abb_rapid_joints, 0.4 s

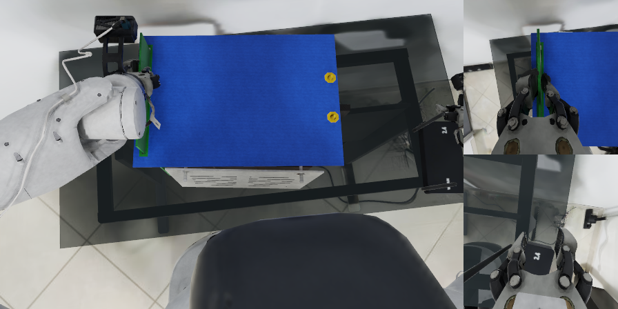R joints 119 33 -104 -46 -45 -35 33, 465 -632 71, 59 4 -80, 14 -99 6, 59. L joints -43 -47 37 -110 -43 45 -22, 522 176 359, 62 -6 -78, -9 -100 0, 4. Camera 185 28 1056, 20 -2 -98, -11 -99 0
T_ROB_R: MoveAbsJ [119.4,33.1,-103.7,-45.7,-45.4,-34.7,33.3], vmax, fine, tool0;
T_ROB_R: g_MoveTo 58.8;
T_ROB_L: MoveAbsJ [-42.7,-47.0,36.9,-109.9,-42.6,45.2,-22.3], vmax, fine, tool0;
T_ROB_L: g_MoveTo 4.1;

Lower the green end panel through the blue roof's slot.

T_ROB_R: g_MoveTo 60.0;
T_ROB_L: MoveAbsJ [-42.9,-47.7,38.5,-110.2,-43.6,44.6,-20.5], vmax, fine, tool0;
T_ROB_L: g_MoveTo 0.0;
